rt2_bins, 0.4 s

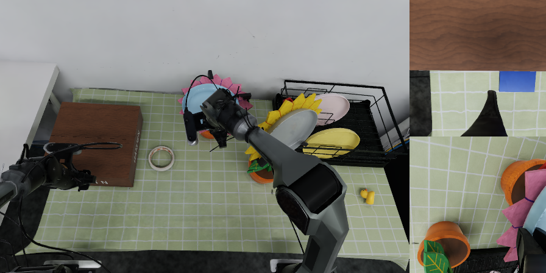R 400 -98 213, 29 -12 -95, 94 20 26, 4. L 257 307 125, 20 -1 -98, -3 -100 0, 55. Camera 5 -2 893, 47 -7 -88, -1 -100 8

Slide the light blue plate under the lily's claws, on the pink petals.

0 128 128 128 128 129 129 251 128 128 128 128 128 128 112
